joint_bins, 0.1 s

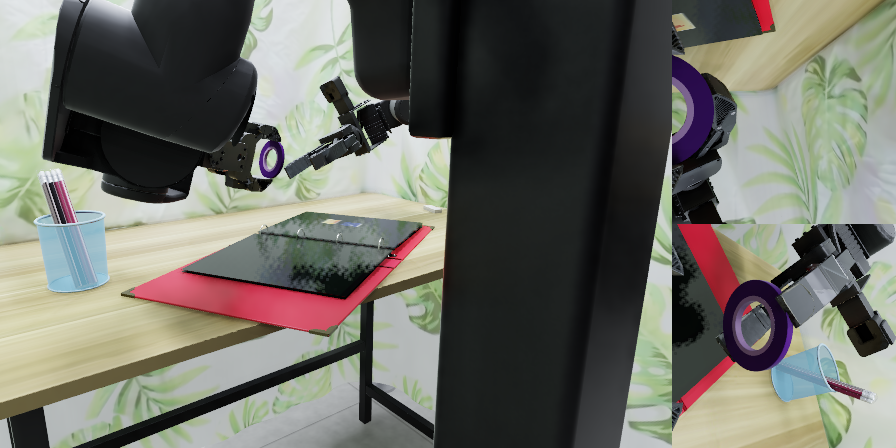R joints -68 -55 111 -94 -65 -14 49, 329 -37 139, -22 92 -32, 94 12 -31, 78. L joints 27 26 -2 -123 94 43 -3, 317 31 165, 54 -82 -17, -6 -24 97, 70. Camera -480 479 269, 78 -58 -24, -60 -80 0

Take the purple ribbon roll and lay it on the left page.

116 131 128 124 124 151 124 119 131 132 130 119 125 129 138 139
